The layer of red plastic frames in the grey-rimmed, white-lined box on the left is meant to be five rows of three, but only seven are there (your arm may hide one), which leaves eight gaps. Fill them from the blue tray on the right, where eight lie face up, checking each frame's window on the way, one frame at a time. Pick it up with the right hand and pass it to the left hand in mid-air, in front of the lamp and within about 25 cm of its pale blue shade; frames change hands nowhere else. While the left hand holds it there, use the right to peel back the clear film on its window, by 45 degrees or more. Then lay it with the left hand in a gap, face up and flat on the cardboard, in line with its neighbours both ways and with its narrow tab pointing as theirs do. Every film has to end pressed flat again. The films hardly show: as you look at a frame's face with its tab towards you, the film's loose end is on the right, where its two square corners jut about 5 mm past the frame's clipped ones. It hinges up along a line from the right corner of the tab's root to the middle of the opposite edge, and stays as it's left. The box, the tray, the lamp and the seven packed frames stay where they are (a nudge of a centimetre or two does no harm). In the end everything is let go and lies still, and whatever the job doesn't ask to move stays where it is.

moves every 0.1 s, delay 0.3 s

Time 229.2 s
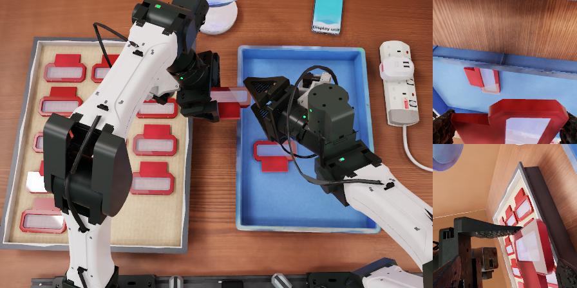C572 R515676336437540566527592470069 L499688334541589482506517598070

hold
R500500499 L499500499
L498500500
L498499501
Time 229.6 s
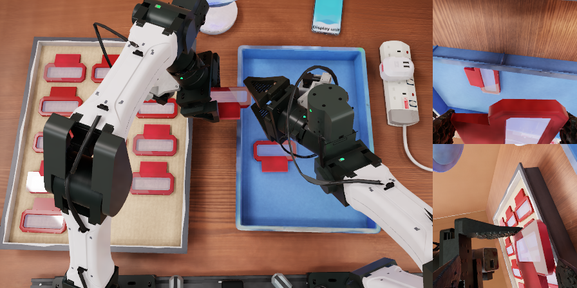C572 R515676336437540566527591470069 L499688334541589482506518598070

R499500499500499499500 L497499501
L498499502
L498499502
L498499502
L498499502
L498499502
R500498500 L499499501
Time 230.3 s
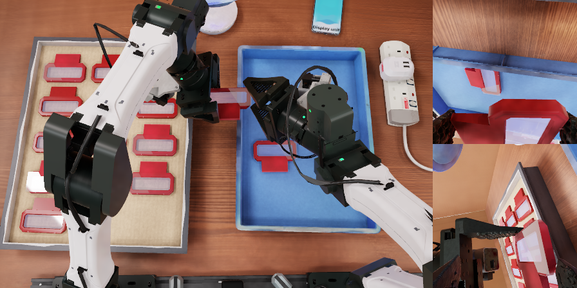C572 R514676336437541566527591469069 L499688334541589481506518598070

R500498500
R500497501
R500497501
R500497501
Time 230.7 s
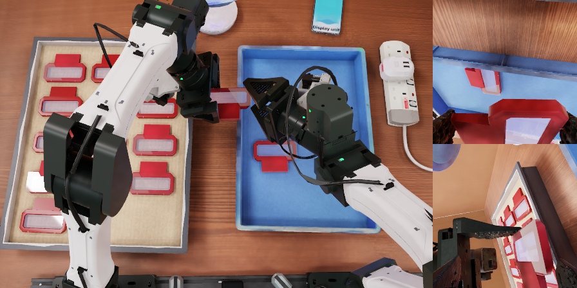C572 R515676336437541566528591469069 L499688334541589481506518598070

R500498501
hold
hold
R500499500500500501467
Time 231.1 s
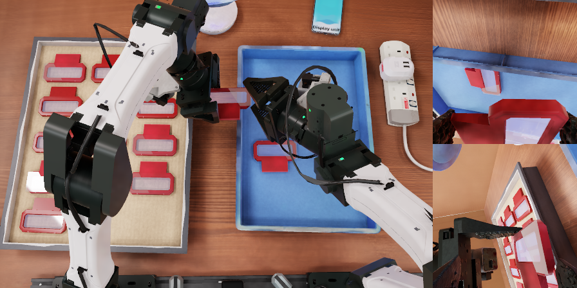C572 R514676336437541566528591470069 L499688334541589481506518598070

R501499500500500501467
R500498501501500501484
hold
hold
hold
